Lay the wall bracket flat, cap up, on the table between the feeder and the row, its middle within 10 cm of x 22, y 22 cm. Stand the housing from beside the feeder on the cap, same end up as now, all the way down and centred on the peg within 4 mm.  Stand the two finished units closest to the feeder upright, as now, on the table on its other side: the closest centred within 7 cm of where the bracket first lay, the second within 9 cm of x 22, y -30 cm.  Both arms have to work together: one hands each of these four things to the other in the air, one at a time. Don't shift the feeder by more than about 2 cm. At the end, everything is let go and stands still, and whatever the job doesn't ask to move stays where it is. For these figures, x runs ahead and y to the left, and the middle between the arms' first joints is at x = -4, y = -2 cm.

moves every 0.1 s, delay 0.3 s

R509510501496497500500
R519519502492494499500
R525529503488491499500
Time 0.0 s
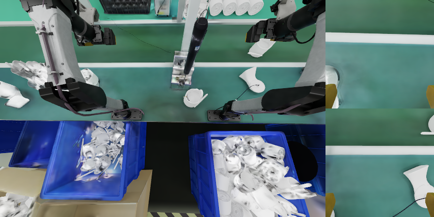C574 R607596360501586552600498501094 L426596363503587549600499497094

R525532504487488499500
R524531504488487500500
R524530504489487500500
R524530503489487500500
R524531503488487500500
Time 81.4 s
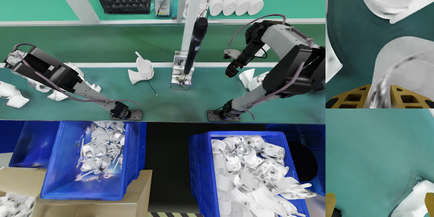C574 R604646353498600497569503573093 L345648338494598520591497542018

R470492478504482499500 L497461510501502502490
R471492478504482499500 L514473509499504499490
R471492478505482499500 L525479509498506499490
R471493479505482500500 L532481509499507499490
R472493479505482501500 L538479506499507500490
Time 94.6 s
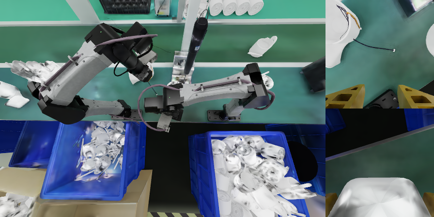C574 R505648285498600498405499530088 L476614330522594525575499434033

R543494507498511503490 L475509495500496499500
R543497510497510502490 L485509496
R543499514497510502490 L494509496496502502500
R542500516497509502490 L499510496495502502500
R542502517496508502490 L499510497495501502500
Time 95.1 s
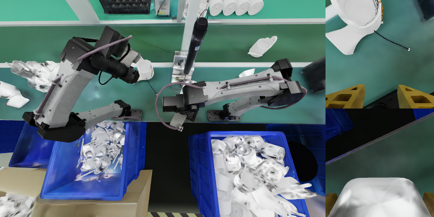C574 R522646286498600499409499542088 L462612329524590537584500445033

R540503519497507503490 L499510497495500503500
R540505519497505502490 L499510498495500503500
R539507520498504502490 L499507498496500502500
R539508520498504501490 L500504499
R537509522499504501490 L500503500
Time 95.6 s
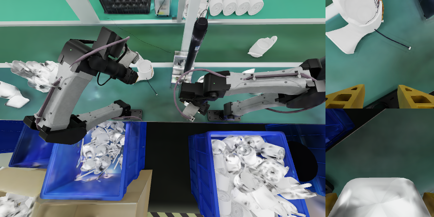C574 R537645296494600498416496554088 L461613329525590536583499444033

R535509523499504500490 L500502500
R532510525500503499490
R531511525500503498490
R529511527499503498490
R528511528499503498490
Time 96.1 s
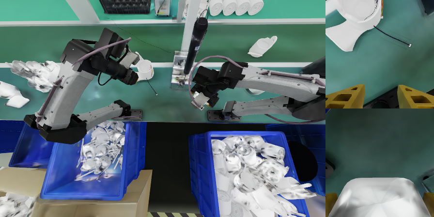C574 R551647309492600499424494564088 L461614328524591533583499444033

R527512528498502497490
R526514529498502496490
R526514529498502497490
R525513528499502498490
R518509520
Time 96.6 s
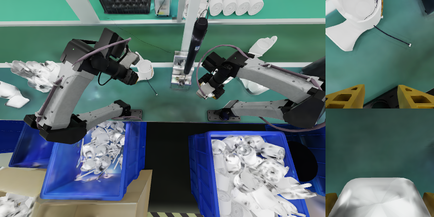C574 R562650323496600498432498573088 L461614328524591533583499444033

R514511515500499499490
R512513513
R512515512500500499490
R511514506
R508516500
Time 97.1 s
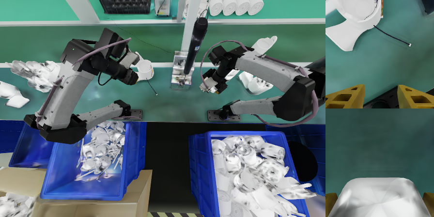C574 R570655332498600496435501576088 L461614328524591533583499444033

R506516497
R505516495
R505516495
R505515495
R505515495
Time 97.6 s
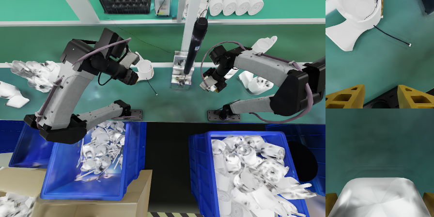C574 R571658336497600497435501576088 L461614328524591533583499444033

R505514495
R505511496
R505508495
R505507496
R505506496
